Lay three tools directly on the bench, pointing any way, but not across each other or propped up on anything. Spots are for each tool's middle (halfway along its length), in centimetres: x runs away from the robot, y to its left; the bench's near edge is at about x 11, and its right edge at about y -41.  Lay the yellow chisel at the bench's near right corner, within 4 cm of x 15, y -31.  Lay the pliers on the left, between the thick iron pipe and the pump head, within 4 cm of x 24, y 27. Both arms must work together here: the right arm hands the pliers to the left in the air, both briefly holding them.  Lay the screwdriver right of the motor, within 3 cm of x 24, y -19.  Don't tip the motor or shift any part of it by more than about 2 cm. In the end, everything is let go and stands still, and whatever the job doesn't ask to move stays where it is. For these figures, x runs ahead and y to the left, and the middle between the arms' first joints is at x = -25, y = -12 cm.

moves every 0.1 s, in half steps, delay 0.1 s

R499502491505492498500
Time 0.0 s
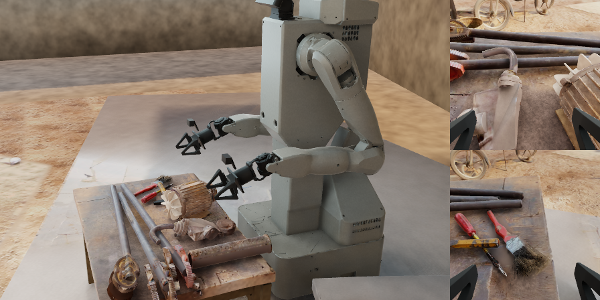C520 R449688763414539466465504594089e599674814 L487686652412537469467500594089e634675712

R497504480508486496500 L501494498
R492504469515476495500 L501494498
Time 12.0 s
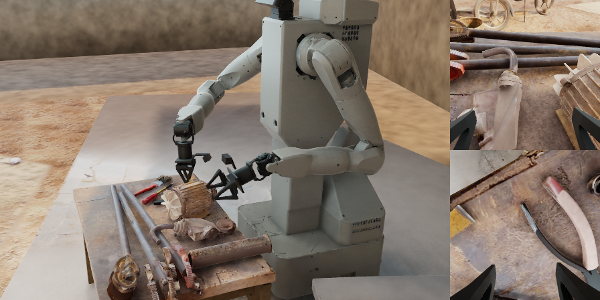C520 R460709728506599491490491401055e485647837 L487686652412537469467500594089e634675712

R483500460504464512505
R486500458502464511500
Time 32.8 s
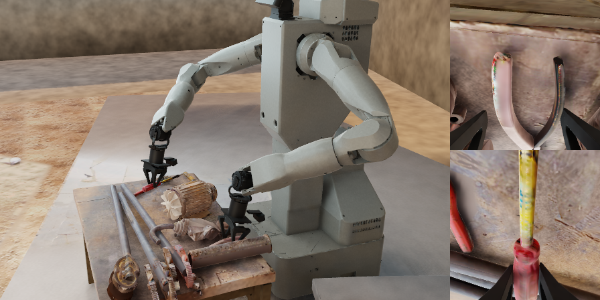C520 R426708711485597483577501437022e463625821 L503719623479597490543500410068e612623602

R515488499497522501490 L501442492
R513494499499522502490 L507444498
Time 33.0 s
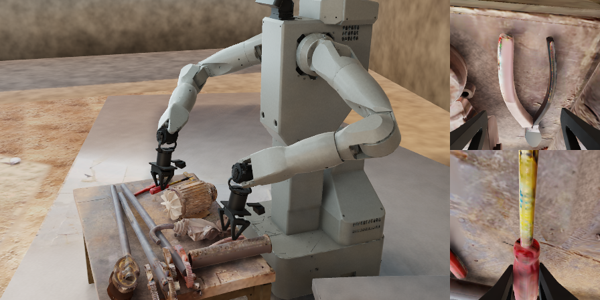C520 R434711714486598486569500428022e464626823 L503710623478597490543501410068e613619600

R520502503499526502490 L516438504
R523504500498522499490 L516442504
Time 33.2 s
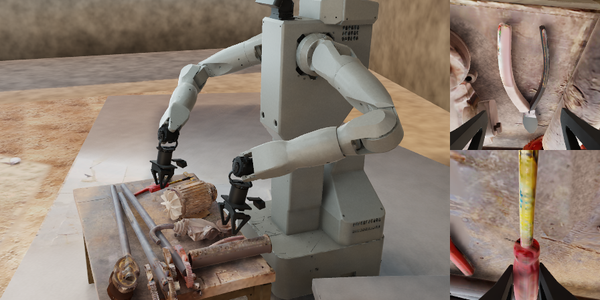C520 R434709714483598488563501422022e464626823 L504705623478597490543500410068e614615599

R529524502499518497490 L519436507
R518532504500518500490 L524440505
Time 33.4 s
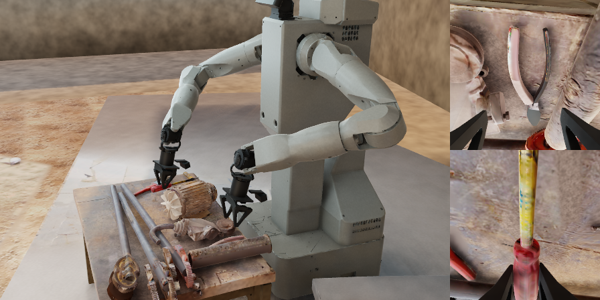C520 R436710713483598488559500419022e465628823 L504700624478597491542501409068e615612598

R511530500500516500490 L529446502
R512522496498512499490e518532496 L521456501
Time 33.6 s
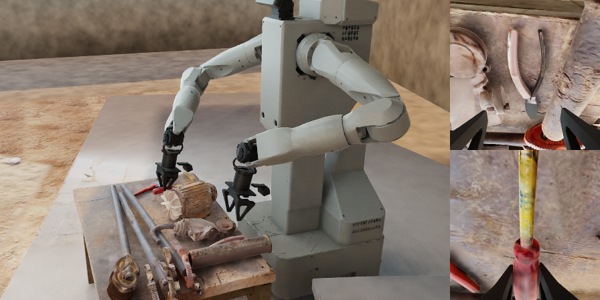C520 R437713715481598489553501415022e466629823 L507695625478597491542501409068e616608597

R504514495498506499490e516528497 L516466502
R503514499 L515472501
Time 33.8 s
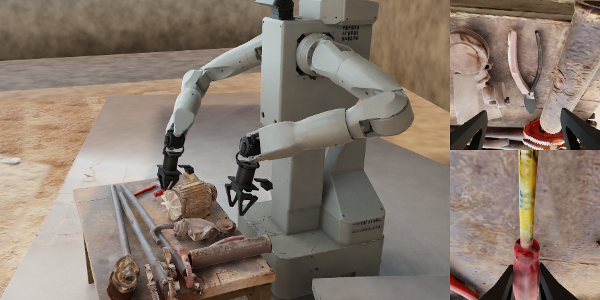C520 R438715714481598490549500413022e468633823 L509689625478597490542500409068e618602596

R504516501 L512476502
R501510498500502500490 L511480504
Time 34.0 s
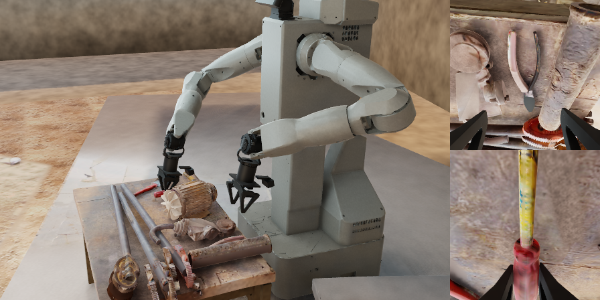C520 R439716715482598490549500413022e469634823 L510688625478597490542500409068e619600596

R500506496 L509482499
R501506496 L508484501
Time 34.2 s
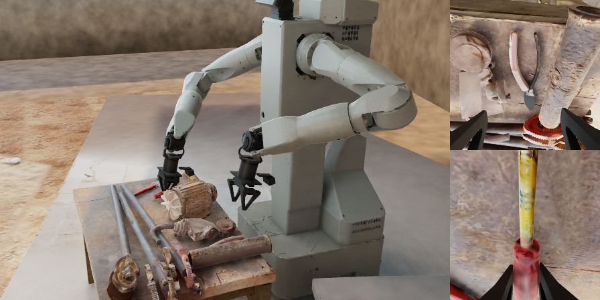C520 R439718715482598490548500413022e469634823 L511685626478597490542500409068e620598596

R501504498 L506488500
R501510498 L504492501
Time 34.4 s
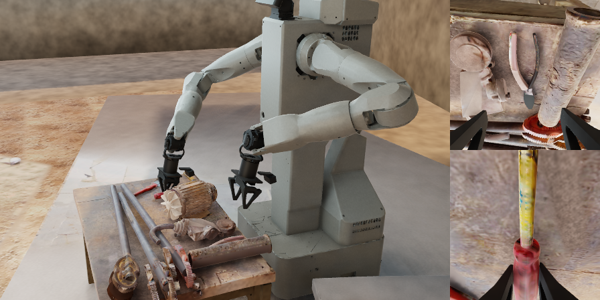C520 R439718715482598490548500412022e469635822 L512684626478597490542500409068e620597596

R499514497500504500490
R499510497
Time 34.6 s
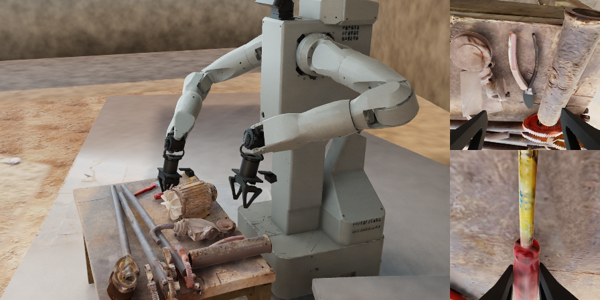C520 R439719715482598490548500412022e469635822 L512684626478597490542500409068e621596595

R501504496
hold
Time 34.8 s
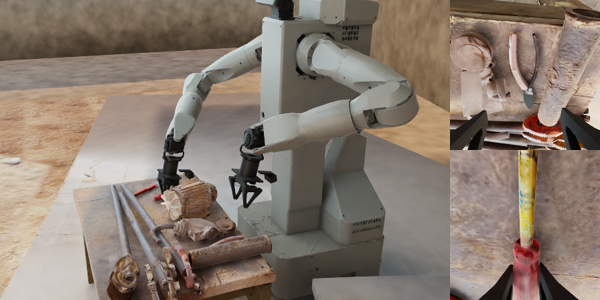C520 R438720715482598491547500412022e469636822 L512684626478597490542500409068e621596595

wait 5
R500500500499500502519
R500500500499500502519
